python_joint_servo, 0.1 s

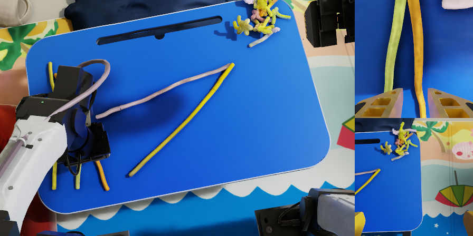R joints -12 76 97 -84 -5 -11, 269 -271 303, 46 -1 -89, 1 -100 1, 94. L joints -15 82 42 -52 0 -20, 201 177 27, -1 0 -100, 9 -100 0, 23. Camera 5 2 847, 28 -1 -96, -15 -99 -4
right.servo_j([-0.209, 1.323, 1.698, -1.471, -0.085, -0.189])
right.gripper.move(0.094)
left.servo_j([-0.268, 1.423, 0.740, -0.899, 0.006, -0.352])
left.gripper.move(0.023)

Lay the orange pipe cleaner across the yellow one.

left.servo_j([-0.271, 1.477, 0.712, -0.828, 0.007, -0.346])
